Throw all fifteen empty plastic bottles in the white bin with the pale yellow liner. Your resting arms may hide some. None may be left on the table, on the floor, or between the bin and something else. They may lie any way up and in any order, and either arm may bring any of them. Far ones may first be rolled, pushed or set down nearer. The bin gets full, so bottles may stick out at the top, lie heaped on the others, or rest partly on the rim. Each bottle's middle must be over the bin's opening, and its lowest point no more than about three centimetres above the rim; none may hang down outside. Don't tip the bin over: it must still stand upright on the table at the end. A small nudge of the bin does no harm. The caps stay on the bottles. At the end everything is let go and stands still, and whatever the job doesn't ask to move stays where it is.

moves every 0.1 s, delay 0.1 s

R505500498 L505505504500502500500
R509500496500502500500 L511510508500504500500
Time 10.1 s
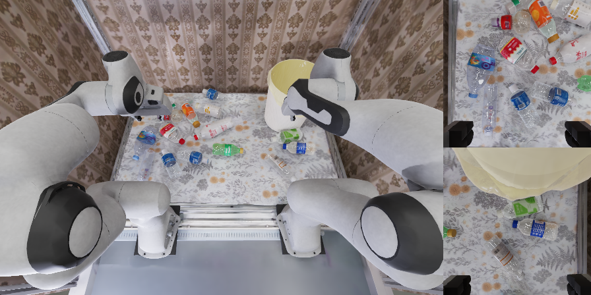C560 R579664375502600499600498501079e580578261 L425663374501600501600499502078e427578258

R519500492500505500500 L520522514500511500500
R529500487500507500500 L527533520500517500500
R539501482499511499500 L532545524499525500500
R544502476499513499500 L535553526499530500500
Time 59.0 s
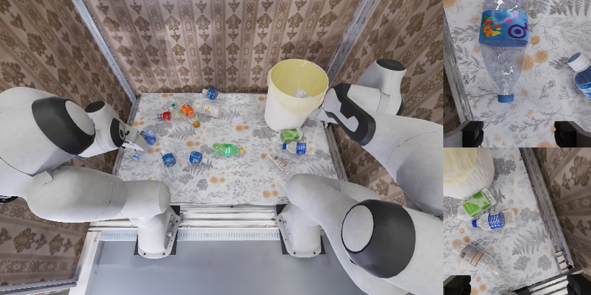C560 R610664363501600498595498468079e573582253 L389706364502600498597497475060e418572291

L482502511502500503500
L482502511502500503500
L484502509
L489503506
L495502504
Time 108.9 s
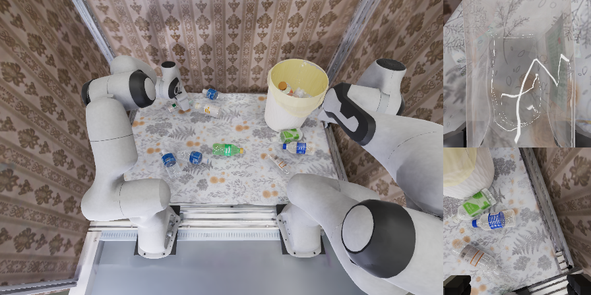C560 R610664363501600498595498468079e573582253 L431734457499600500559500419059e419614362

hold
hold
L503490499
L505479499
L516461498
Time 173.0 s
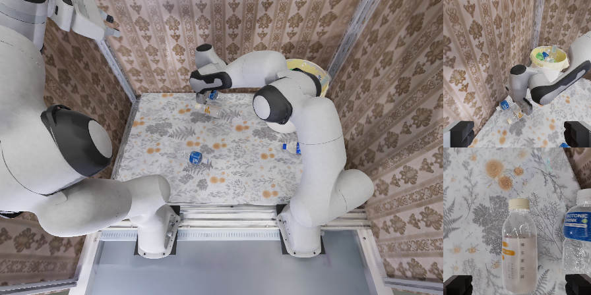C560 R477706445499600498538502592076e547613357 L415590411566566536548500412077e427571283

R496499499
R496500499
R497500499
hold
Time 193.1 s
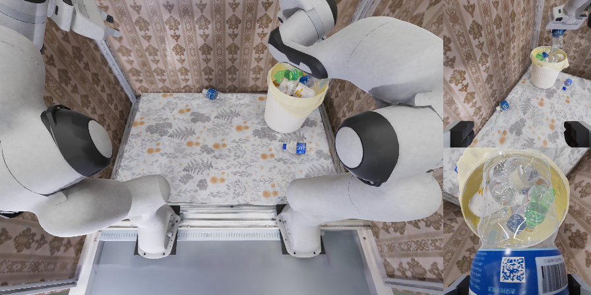C560 R580621431546582534445496584062e576571296 L415590411566566536548500412077e427571283

R551552539496495498500
R538559532496496499500
R523556522497496500500
R513549515498496500500
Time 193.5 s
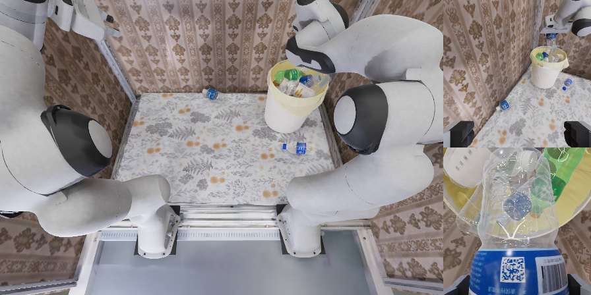C560 R597638444547582533443500582062e580573310 L415590411566566536548500412077e427571283

R506538507
R502530501
R500520498
R499513496
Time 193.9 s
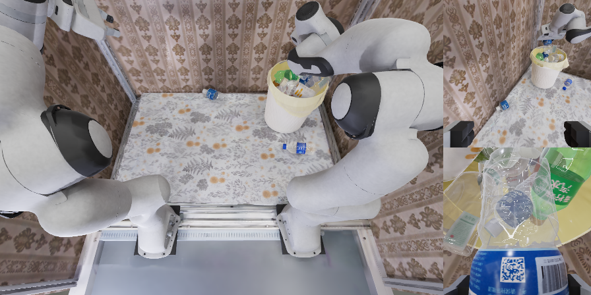C560 R599648447547582533441501581062e581574316 L415590411566566536548500412077e427571283

R500507495501500500517
R500504495501500500517
R500502495500500500513
R500502494
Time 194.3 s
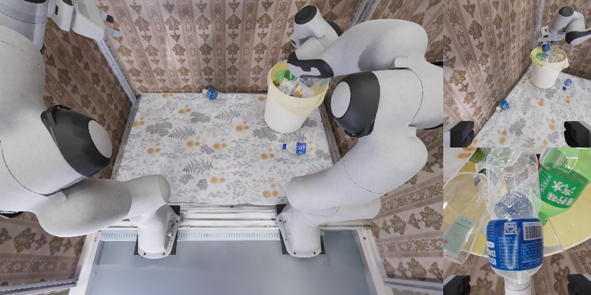C560 R599650447547582533441501581080e581574317 L415590411566566536548500412077e427571283

R500502494
R500502494
R500502495
R499501495
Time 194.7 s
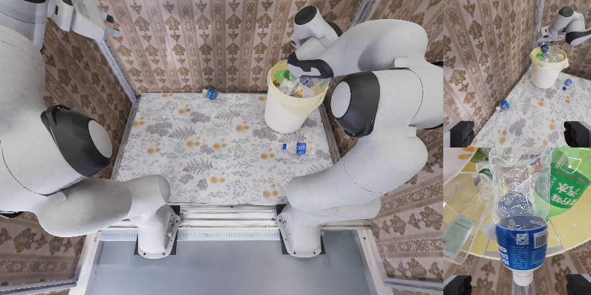C560 R599651447547582533442501581078e581574317 L415590411566566536548500412077e427571283

R499500496
R498498497
R498498498
R499498498
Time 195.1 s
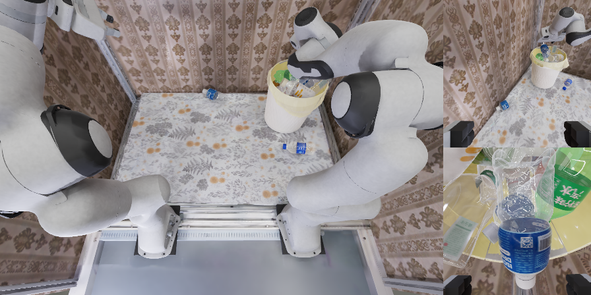C560 R599651446547582533441501581078e581574317 L415590411566566536548500412077e427571283

hold
hold
hold
hold
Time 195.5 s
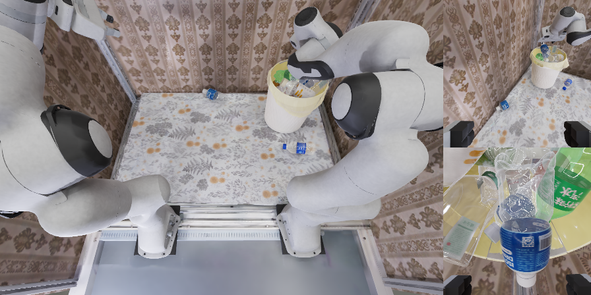C560 R599651446547582533441501581078e581574316 L415590411566566536548500412077e427571283

hold
R492494502501501502500
R485488503501502503500
R466480506502505506500
R451473510503509509500
R433471513503513513500
R421472516503517516500
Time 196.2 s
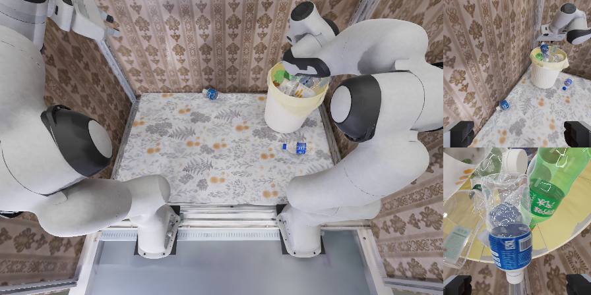C560 R588645447542584535446493584078e579574315 L415590411566566536548500412077e427571283

R415480518503519518500
R413489521503521520500
R415502523503522522500
R417512524503523523500
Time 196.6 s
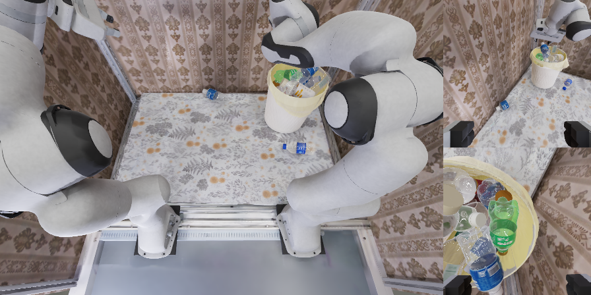C560 R565639449534588534461480590078e576575317 L415590411566566536548500412077e427571283

R420524523503524523500
R421531521503524524500
R424541519504524524500
R426548518505524524500
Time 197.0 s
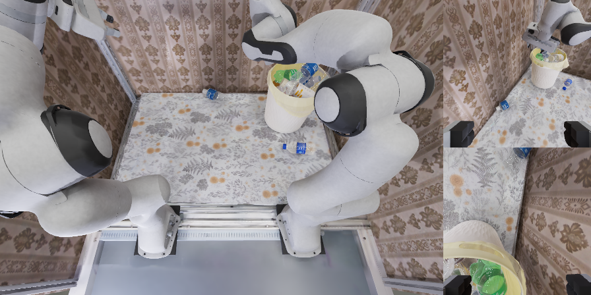C560 R542644452520592533488469594078e573578325 L415590411566566536548500412077e427571283

R430556516505523524500
R433562514505522523500
R437569511504521522500
R440574508504520521500
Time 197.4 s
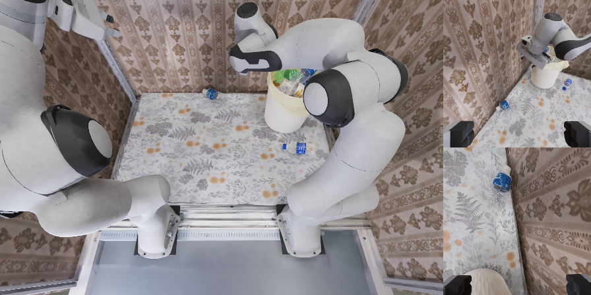C560 R519662455504593537520463591078e569583335 L415590411566566536548500412077e427571283

R445578507504519518500
R448582507504517516500
R455579507503512510500
R460575508502507506500
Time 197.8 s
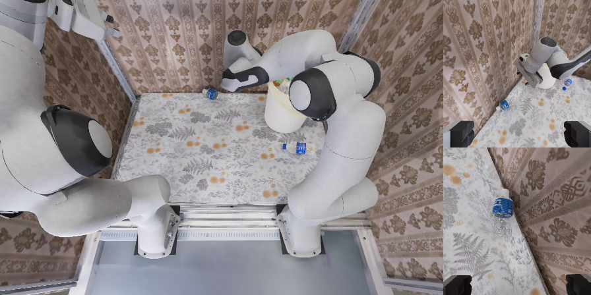C560 R506681455495592539540466585078e565590343 L415590411566566536548500412077e427571283

R468564510501504502500
R472553514
R479541516
R483533516
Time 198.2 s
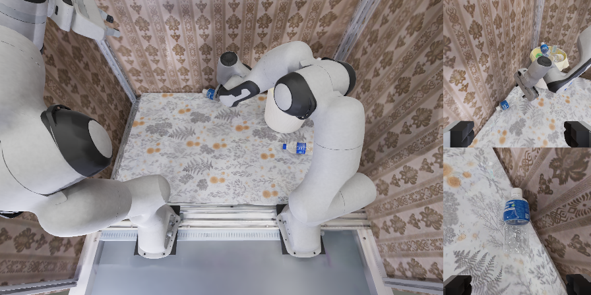C560 R497700454492592539545468584078e559598351 L415590411566566536548500412077e427571283

R488524515503501498500
R491518514503501498500
R493512512
R493508511
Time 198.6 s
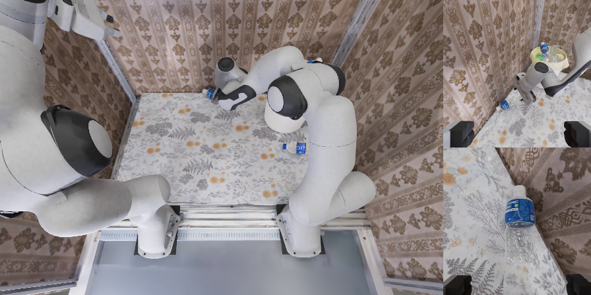C560 R495706456493592540546468583078e556603354 L415590411566566536548500412077e427571283

R494506509
R494505509
R494506508
R494506507
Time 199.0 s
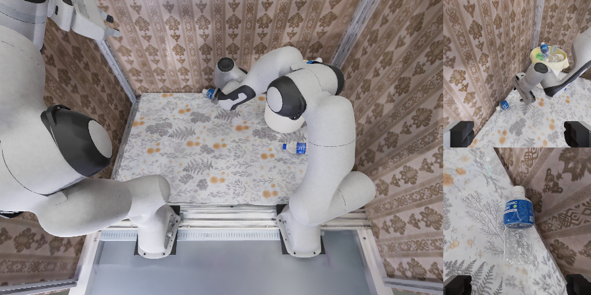C560 R495706456493591540546467583078e556604354 L415590411566566536548500412077e427571283

R494507506
R496505505
R498503503
R501500502
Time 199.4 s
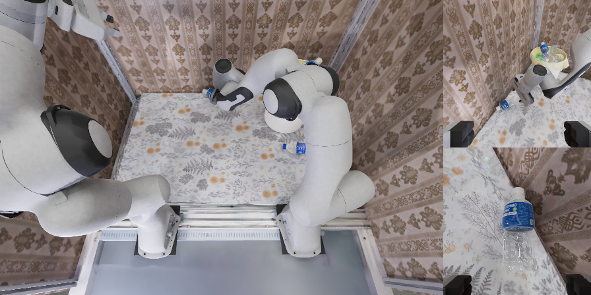C560 R493708458494591541545466582078e554605355 L415590411566566536548500412077e427571283

R502499501
R502498499
R501498498
R501499498
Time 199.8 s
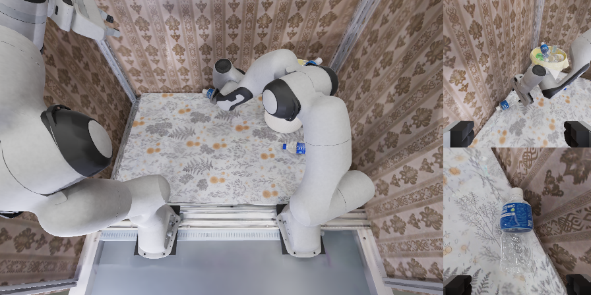C560 R493708459494591542546465582078e553606355 L415590411566566536548500412077e427571283

R501499498
R501499498
R501499498
R501499498
R501499498
R501499498
R501499498
R501499498
R501498498
R501498498
R500499498
R500499498
R501500498
R501500498
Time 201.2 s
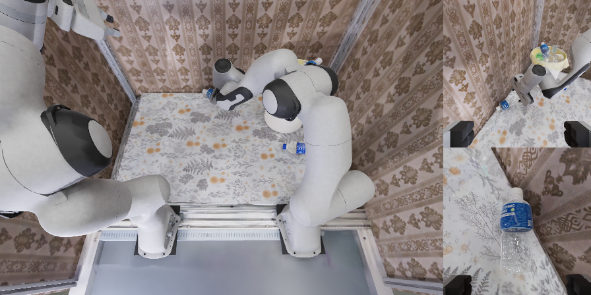C560 R493708458494591542545465582078e553606355 L415590411566566536548500412077e427571283

hold
hold
hold
hold
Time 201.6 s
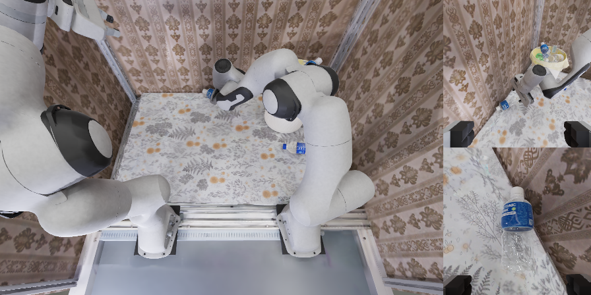C560 R493708458494591541545465582078e553606355 L415590411566566536548500412077e427571283

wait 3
R499510504
R499518507
R499533513
R498546519
R497554526
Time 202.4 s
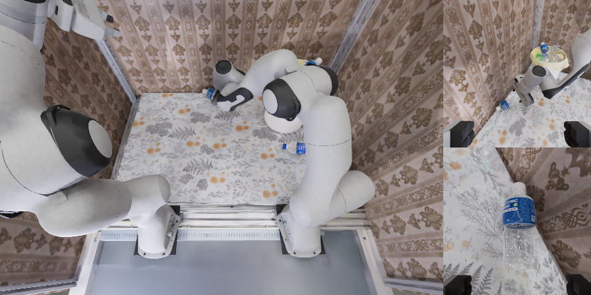C560 R494711458495592540546467583078e553607356 L415590411566566536548500412077e427571283

R496558531
R494553531503500502500
R493546530503499501500
R493535527504499501500
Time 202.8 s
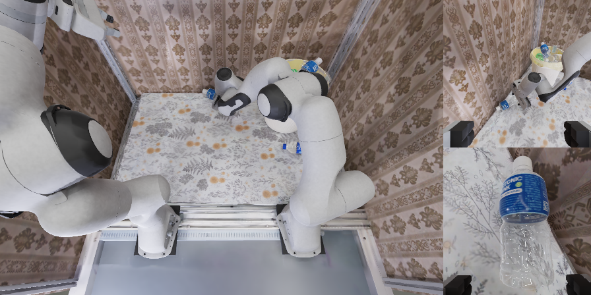C560 R495725461495592538547468583078e552617361 L415590411566566536548500412077e427571283

R493526524504499501500
R493518521504498501500
R493513518504498501500
R494509515504498501500
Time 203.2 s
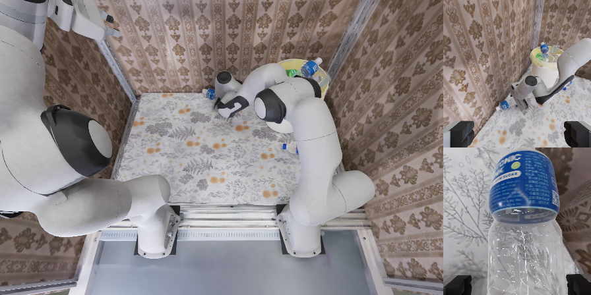C560 R495732465495592538547468582078e551624364 L415590411566566536548500412077e427571283

R494507513503498501500
R495507511503498500495
R495507510503498500495
R495507510503498500491
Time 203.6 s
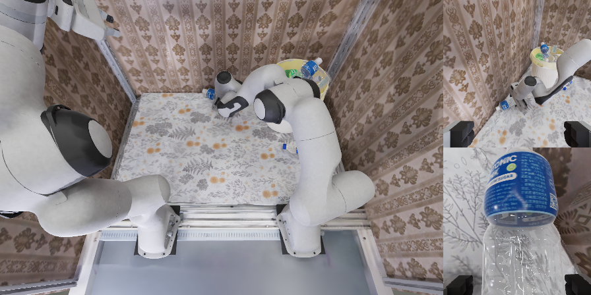C560 R495732466495592539548468582071e550626365 L415590411566566536548500412077e427571283

R496507508503498500491
R497505506502498500491
R497503503501498499491
R498503501500499499495
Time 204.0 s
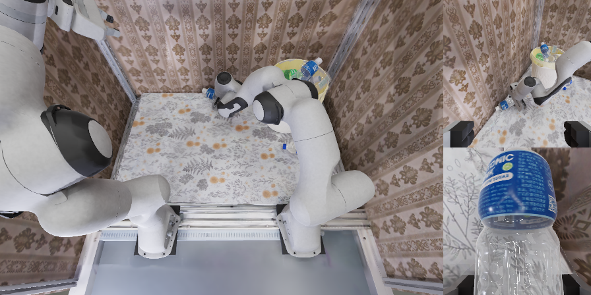C560 R494733468494591541547466582061e550628366 L415590411566566536548500412077e427571283

R499503499500499499495
R500503498499500500495
R501503497499500500506
R501503497
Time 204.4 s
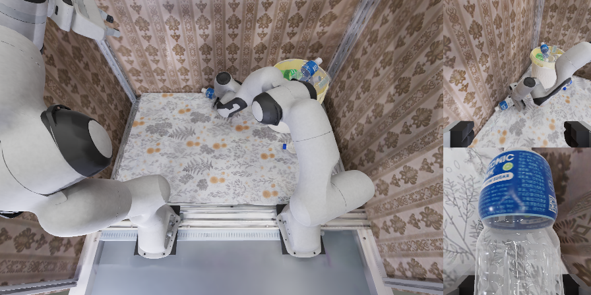C560 R493733469494591542546465582060e549627365 L415590411566566536548500412077e427571283

R501503497
R501503497
R501503497
R501503497
R501503497
R501492493
R501482489
R502462481
R503442474
R508418467
R513401460
R521394455
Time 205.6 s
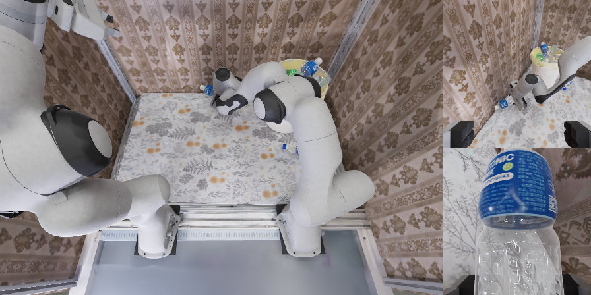C560 R492722467493590543545464582060e551620362 L415590411566566536548500412077e427571283

R528393452496502499500
R535396451496501499500
R540400452496501499500
R544405454495499498500
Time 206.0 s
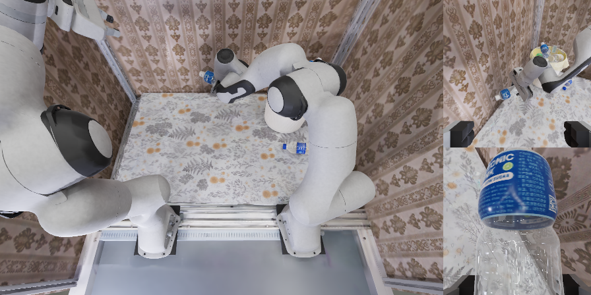C560 R496692461492589544546464581060e557600351 L415590411566566536548500412077e427571283

R547408455495497498500
R550412458493490498500
R552416460491483497500
R555423463490477497500
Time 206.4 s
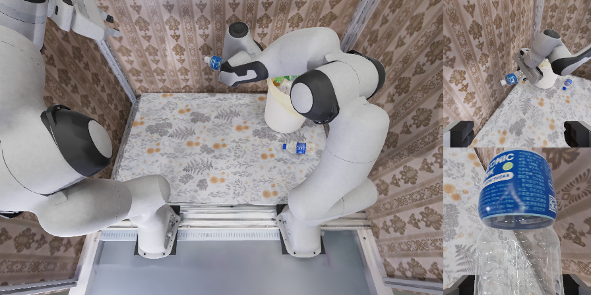C560 R507665456490591541542466584060e566585337 L415590411566566536548500412077e427571283

R555428466490472497500
R556436469489469497500
R555441473489467498500
R555448478488466498500
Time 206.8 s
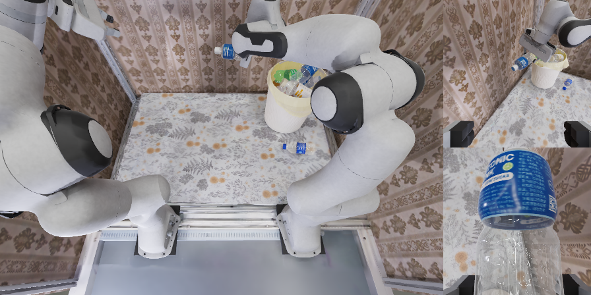C560 R524644451483594529517474595060e573578326 L415590411566566536548500412077e427571283

R556453482488466499500
R560463487488466500500
R564471490488466500500
R568486495488466501500
